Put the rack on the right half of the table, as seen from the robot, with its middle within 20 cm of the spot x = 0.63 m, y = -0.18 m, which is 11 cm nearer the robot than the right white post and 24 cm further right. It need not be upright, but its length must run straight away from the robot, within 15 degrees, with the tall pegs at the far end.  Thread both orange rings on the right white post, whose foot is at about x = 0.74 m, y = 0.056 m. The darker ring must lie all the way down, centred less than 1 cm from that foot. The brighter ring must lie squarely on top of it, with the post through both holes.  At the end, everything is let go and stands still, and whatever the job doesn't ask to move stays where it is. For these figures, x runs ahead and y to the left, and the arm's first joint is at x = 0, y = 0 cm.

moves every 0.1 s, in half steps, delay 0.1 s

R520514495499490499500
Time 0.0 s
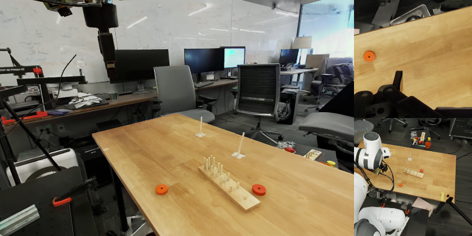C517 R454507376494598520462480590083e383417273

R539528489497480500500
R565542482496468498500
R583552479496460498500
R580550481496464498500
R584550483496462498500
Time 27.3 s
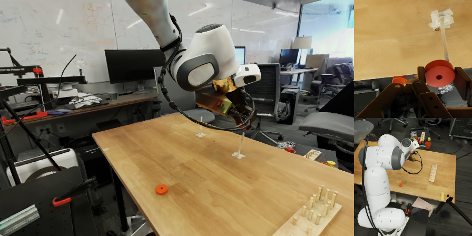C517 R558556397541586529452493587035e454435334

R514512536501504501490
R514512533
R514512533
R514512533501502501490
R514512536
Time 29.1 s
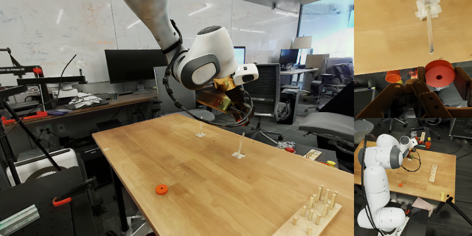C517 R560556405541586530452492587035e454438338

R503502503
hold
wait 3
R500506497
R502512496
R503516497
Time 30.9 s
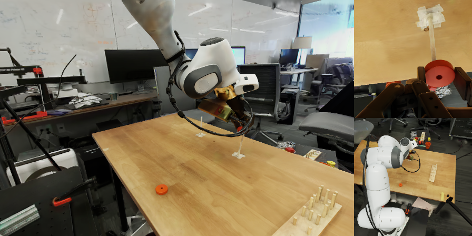C517 R560564406539587529453492588035e457443341

R512516505503500494490
R512516505505500493490
R511522506503500494490
R500500500500500500490
R500500500
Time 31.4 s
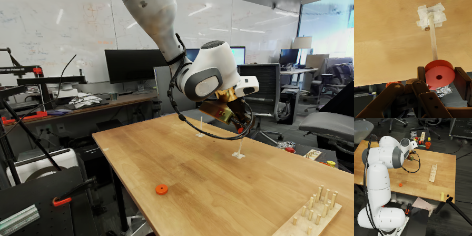C517 R561565406540587529453492588035e458445341

hold
hold
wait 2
R500504497503500497490
R502508496504500496490
R504512499504500496490
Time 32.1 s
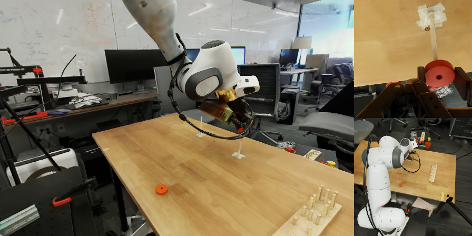C517 R561565406540587529453492588035e458445341

R507516502503500494490
R510518505
R510522508
R510518508
R510514508
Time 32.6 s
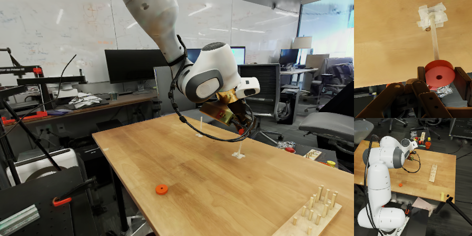C517 R562566406540587529454492588035e459445341

R508514506
R508514506
R508514506
R508514506
R508514506
R508514506
R508514506
R508514506
R505514506501498499490
R503514503499498501490
R501514504492496512490
R500516503486496523490
R500518503483496532490
R500518503481496533490
R500520503483498535490
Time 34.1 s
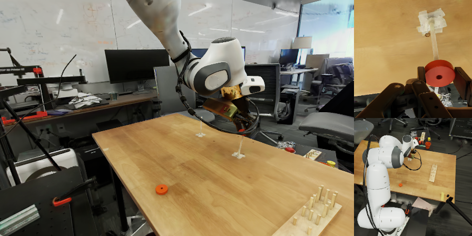C517 R562566406530592525452492588035e459446342

R500520503481498536490
R497526503486498526490
R496532501492500515490
R493546501495500507490
R493554501
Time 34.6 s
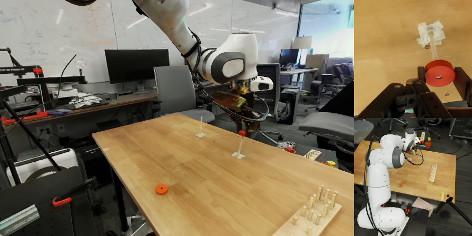C517 R562568406514598516453492588035e461451344

R491556502
R491556502
R491558502
R491558502
R494544503
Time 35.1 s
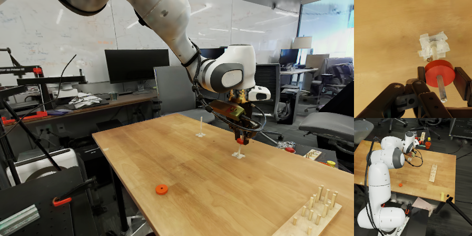C517 R560577406513598514452494588035e462456346

R494542503
R494538503
R494536503506502500490
R496532501506502500490
R496530501506502500490
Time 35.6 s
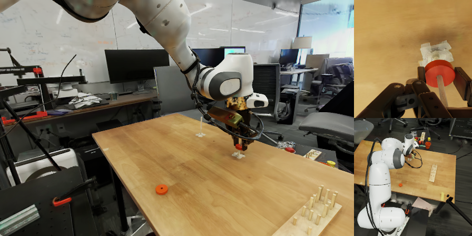C517 R559582406513598513452494588035e463459347

R496530501506502500490
R496526501506502500490
R496526501506502500490
R496528501506502500490
R496526501506502500490
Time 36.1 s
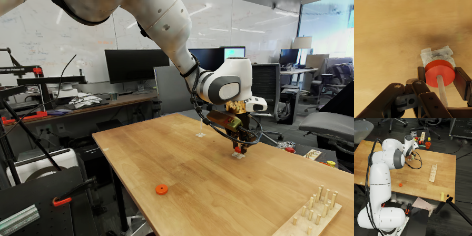C517 R559585406513598513452494588035e464460347

R497522503506502500490
R497518503506502500490
R497514503506502500490
R499512501506502500490
R499510501507502499490
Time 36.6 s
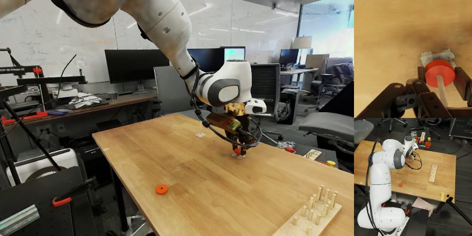C517 R559587406513598513452494588035e464461348

R499510501507502499490
R499510501507502499490
R499510501506502500490
R499510501506502500490
R499508501506502500490
R499506501
R500504503
R500504503
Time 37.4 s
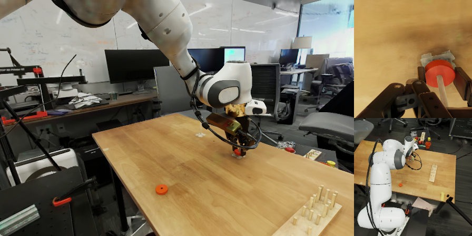C517 R558588406512598514452494588035e465461347

R500504503
R500504503
R500504503
hold
hold
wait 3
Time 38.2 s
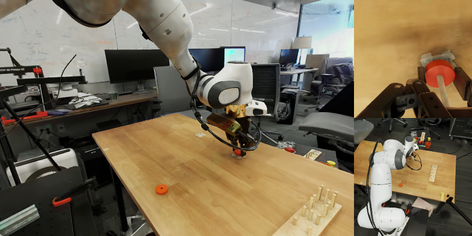C517 R559588406512598515454492588035e465462347

R499502501501498499537
R499502501501498499537
R499502501501498499537
R499500501501498499529
R489478494501498499520
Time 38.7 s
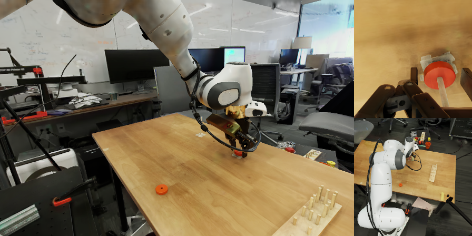C517 R558589406512598515454492588055e465461347

R478458488501496499512
R455434471500498497500
R430412458
R409412447499500499500
R397420440499500499500
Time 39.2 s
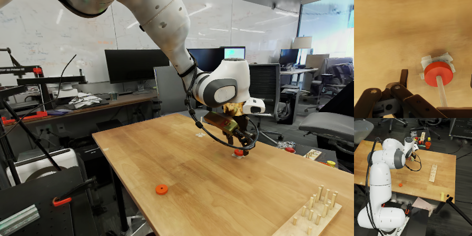C517 R556584404514598516454492589071e463455345

R396432435497502497500
R393450429497502497500
R395460428497504494500
R397468428499504496500
R399472430499504496500
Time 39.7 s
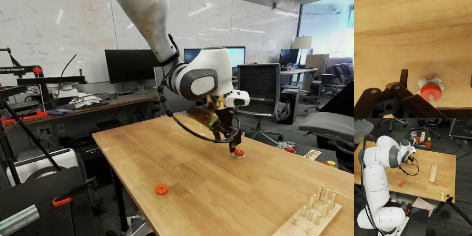C517 R540577395517597516455493589071e453440341

R399472430499506496500
R401472436499506496500
R401472438499506496500
R401474438500506494500
R405474440502508496500
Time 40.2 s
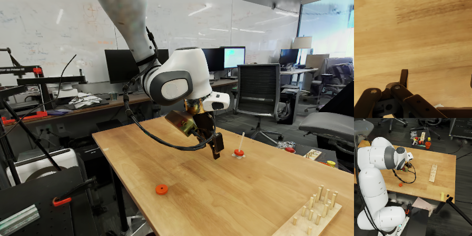C517 R524576385521597514457496590071e446432337

R405474440502508496500
R404474441502508496500
R406474447502506496500
R404476447502506496500
R406476447503506497500
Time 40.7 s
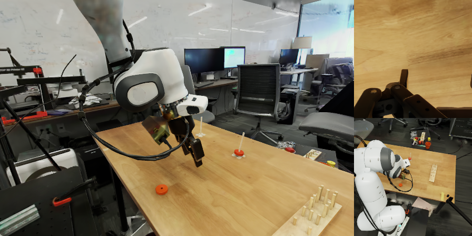C517 R509576374525596512459499591071e439426333

R412476450503506497500
R412478450504506496500
R416478455504506496500
R427480464504506496500
R436484468504506499500
